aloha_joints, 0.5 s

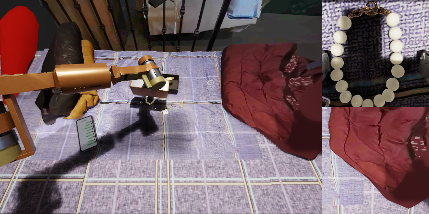R joints 158 -68 -64 -115 15 127 -4, 428 -460 327, 28 0 -96, 2 -100 1, 84. L joints -3 97 -20 -33 -35 63 -57, 506 48 24, 16 1 -99, -12 -99 -3, 63. Camera 170 2 586, 45 0 -89, 0 -100 0
[-0.057, 1.697, -0.347, -0.582, -0.617, 1.108, -0.996, 0.75, 2.756, -1.190, -1.113, -2.010, 0.267, 2.210, -0.071, 1.00]

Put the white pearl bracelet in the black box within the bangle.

[-0.061, 1.711, -0.340, -0.549, -0.621, 1.100, -0.998, 0.75, 2.758, -1.186, -1.109, -2.007, 0.270, 2.212, -0.074, 1.00]
